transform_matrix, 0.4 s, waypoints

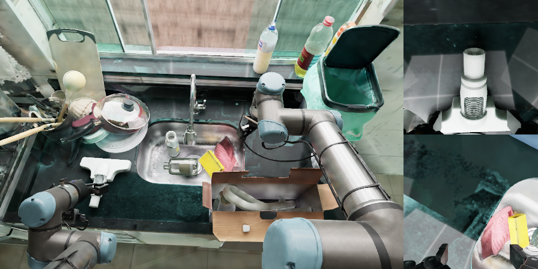R 662 -158 254, 0 0 -100, -49 87 0, 84. L 446 422 225, 50 -2 -87, 3 100 0, 88. Camera 185 15 1135, 47 2 -88, 5 -100 0
right matrix: -0.871 -0.491 0.004 0.662 -0.491 0.871 0.002 -0.158 -0.004 0.000 -1.000 0.254; gripper: 0.084
left matrix: -0.866 0.033 0.499 0.446 0.028 0.999 -0.019 0.422 -0.499 -0.002 -0.866 0.225; gripper: 0.088

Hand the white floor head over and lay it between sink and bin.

right matrix: -0.871 -0.491 0.004 0.662 -0.491 0.871 0.002 -0.158 -0.005 0.000 -1.000 0.254; gripper: 0.085
left matrix: -0.864 0.018 0.503 0.441 0.013 1.000 -0.014 0.425 -0.503 -0.005 -0.864 0.224; gripper: 0.087
